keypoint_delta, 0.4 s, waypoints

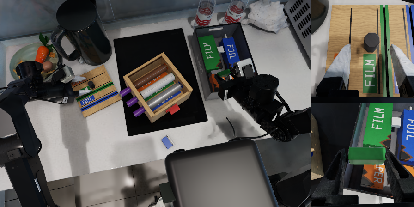R 231 598 279, -29 50 82, 94 0 33, 42. L -269 706 294, 70 61 38, 48 1 -88, 46. Camera 743, 0 96 29, 100 0 0

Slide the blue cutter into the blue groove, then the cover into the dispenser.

R500500500540501514461500486 L514511507502502493498503501
